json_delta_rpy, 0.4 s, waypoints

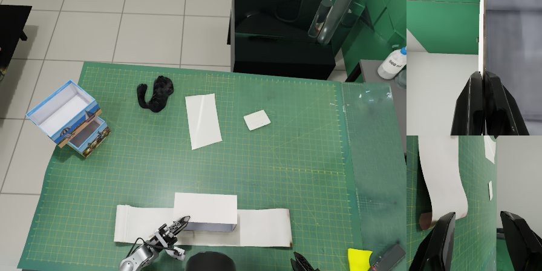R 155 -266 110, 79 53 -32, 37 0 93, 40. L 240 87 162, 70 -71 -2, -2 0 -100, 2. Camera 52 38 1151, 44 2 -90, 8 -100 2

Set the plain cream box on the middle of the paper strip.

{"right": {"position": {"x": 0.1, "y": -0.1, "z": 0.3}, "grip": 0.51}, "left": {"position": {"x": -13.4, "y": -0.1, "z": -0.7}, "rotation": {"roll": 0.0, "pitch": -0.9, "yaw": 0.5}, "grip": 0.00}}
